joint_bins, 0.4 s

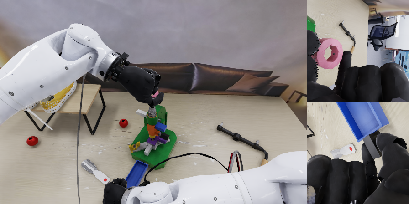R joints -37 -66 -17 -107 -88 0 29, 281 93 45, 30 -15 -94, -44 -90 0, 12, tips -36 -138 192, -17 -150 189, -42 -128 96, -29 -131 86, -8 -124 83. L joints 17 -56 -24 -80 133 -31 74, 497 -10 344, 54 -31 -78, -49 -87 1, 43, tips -25 123 204, -15 174 190, -28 134 93, -16 135 89, 2 128 78. Camera 83 -17 686, 72 1 -69, 1 -100 -1

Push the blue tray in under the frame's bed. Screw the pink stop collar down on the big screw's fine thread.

123 122 127 140 126 132 126 0 128 128 128 128 128 128 128 128 128 128 128 128 128 128 128 120 131 141 128 116 133 123 0 128 128 128 128 128 128 128 128 128 128 128 128 128 128 128
